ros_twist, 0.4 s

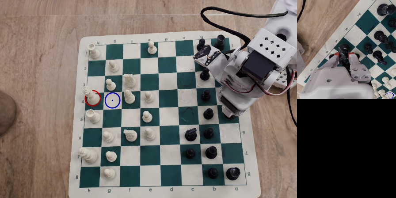R 97 98 54, 1 -2 -100, 77 64 -1, 16. Camera 201 262 558, 8 -35 -93, -100 3 -10

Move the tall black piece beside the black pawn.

twist: {linear: {x: 0.002, y: 0.002, z: -0.024}, angular: {x: 0.02, y: -0.02, z: -0.02}}
gripper: {position: 0.014}
